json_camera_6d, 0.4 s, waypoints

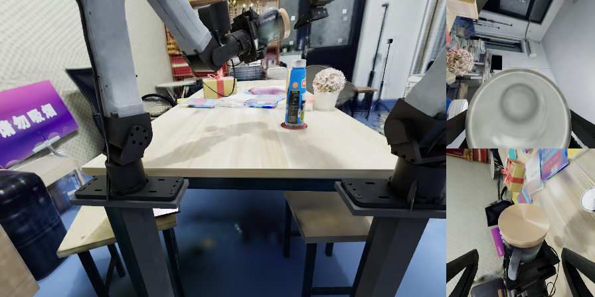R 185 -380 546, -40 10 91, 37 93 6, 98. L 111 -345 610, 65 -55 53, -35 -83 -43, 79. Camera 231, -6 -91 -40
{"right": {"position": [0.185, -0.380, 0.546], "rotation": [0.836, -0.365, 0.409, 0.375, 0.925, 0.061], "gripper": 0.098}, "left": {"position": [0.111, -0.345, 0.610], "rotation": [-0.678, -0.088, 0.730, -0.352, -0.832, -0.428], "gripper": 0.079}}

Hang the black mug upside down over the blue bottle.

{"right": {"position": [0.185, -0.380, 0.546], "rotation": [0.836, -0.367, 0.408, 0.377, 0.924, 0.061], "gripper": 0.098}, "left": {"position": [0.110, -0.351, 0.607], "rotation": [-0.677, -0.093, 0.730, -0.361, -0.823, -0.440], "gripper": 0.037}}
